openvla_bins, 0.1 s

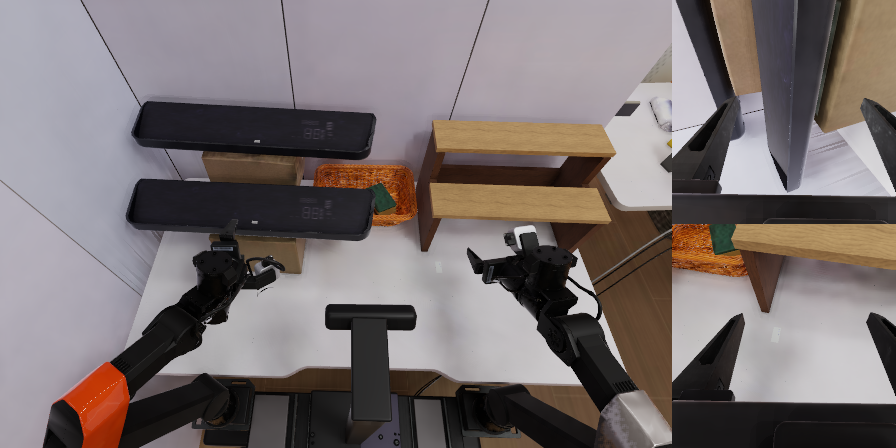R 335 54 779, -13 -46 88, 99 -12 8, 92. L -213 38 783, 1 -57 82, 1 82 57, 94. Camera 901, -1 -55 -84

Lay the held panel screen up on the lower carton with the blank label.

128 128 128 128 128 128 255 128 131 122 128 128 129 255
